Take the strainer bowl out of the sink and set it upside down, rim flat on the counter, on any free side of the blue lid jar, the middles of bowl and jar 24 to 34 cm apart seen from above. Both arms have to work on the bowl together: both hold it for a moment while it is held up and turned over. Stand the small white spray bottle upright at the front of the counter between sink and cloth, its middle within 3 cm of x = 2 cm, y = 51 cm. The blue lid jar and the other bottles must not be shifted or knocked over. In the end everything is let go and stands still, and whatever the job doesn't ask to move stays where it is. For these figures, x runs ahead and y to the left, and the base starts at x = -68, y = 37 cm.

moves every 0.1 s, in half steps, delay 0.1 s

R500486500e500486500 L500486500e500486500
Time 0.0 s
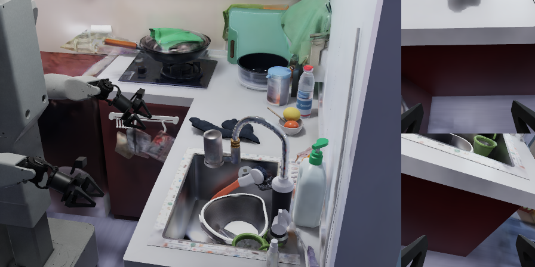C531 R422742559591538481492471405089e265727580 L448743684578562489483504402089e308728736 E500544

R500468502e500472502 L502472500e502474498
R501456504e500462502 L502462500e502462498
R500452502e500458502 L502458498e502458498
R502450502e500456502 L502456498e502456498
R502450502e500456500 L502456500e502456498
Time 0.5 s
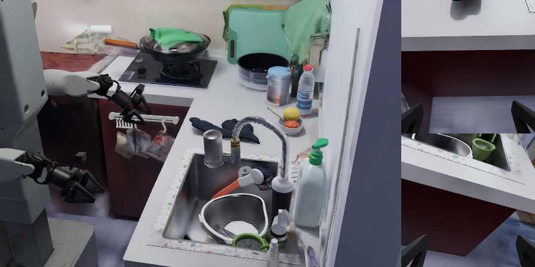C531 R422735559590538481492471405089e265721580 L448736684578562489483504402089e308722736 E500544

R502450502e500456500 L500456500e500456498
R500452502e500456500 L500456500e500456498
R500452502e500456502 L502456498e502456498
R500452502e500456502 L502454498e502456498
R502450502e500456502 L502454500e502456498
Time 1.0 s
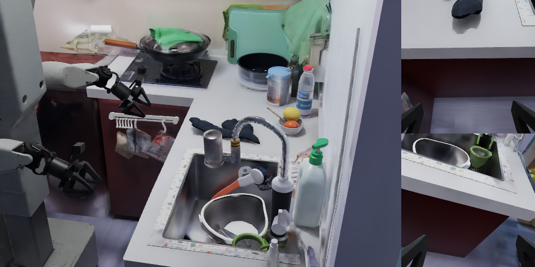C531 R422728559590538481492471405089e265713580 L448728684578562489483504402089e308714736 E500544

R502450502e500456500 L502456500e500456498
R500450502e500456500 L500456498e500456498
R500452502e500456502 L500456498e500456498
R500452502e500456502 L502456500e502456500
R502452502e500456502 L502456500e502456500
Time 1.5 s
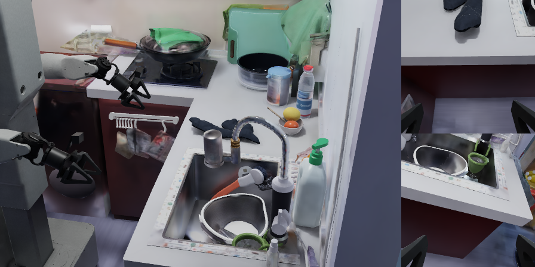C531 R422719559590538481492471405089e265704580 L448720684578562489483504402089e308705736 E500544

R502450502e500456500 L502456500e502456498
R500450502e500456500 L502456500e500456498
R500450502e500456500 L502456498e502456498
R500452502e500456502 L500456498e500456498
R502452502e500456502 L500456500e500456498
